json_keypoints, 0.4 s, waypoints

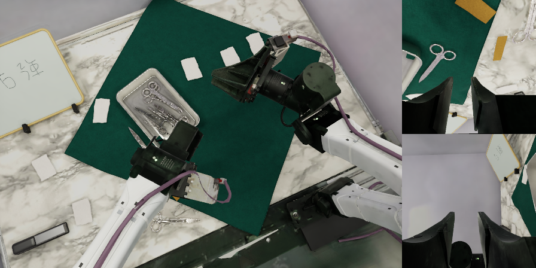R 367 -140 249, 80 60 -2, -2 -1 -100, 34. L 236 72 99, -1 1 -100, -81 59 2, 28. Camera 155 -2 774, 21 -9 -97, -40 -91 0
{"right": {"points": [270.9, -212.2, 250.5, 366.9, -139.6, 275.5, 366.1, -139.9, 221.6]}, "left": {"points": [237.8, 70.5, 219.1, 216.9, 86.5, 99.6, 255.7, 58.1, 98.7]}}

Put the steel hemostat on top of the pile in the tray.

{"right": {"points": [270.9, -212.2, 250.5, 366.9, -139.6, 275.7, 366.1, -139.9, 221.3]}, "left": {"points": [129.3, 84.2, 197.9, 104.1, 96.6, 78.3, 153.1, 76.1, 77.6]}}
